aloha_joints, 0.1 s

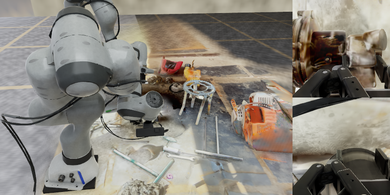R joints 97 -34 -89 -171 12 170 -95, 280 -92 77, -9 59 -81, -100 -6 7, 51. L joints -29 -12 -3 -166 -63 148 26, 276 74 104, -9 -47 -88, -2 88 -47, 41. Camera 204 -957 770, 10 85 -52, 99 -11 0
[-0.502, -0.214, -0.046, -2.895, -1.098, 2.590, 0.458, 0.47, 1.695, -0.594, -1.561, -2.987, 0.206, 2.966, -1.650, 0.58]

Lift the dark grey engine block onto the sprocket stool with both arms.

[-0.477, -0.265, -0.049, -2.856, -1.007, 2.521, 0.366, 0.00, 1.608, -0.600, -1.436, -2.954, 0.195, 2.879, -1.594, 0.58]
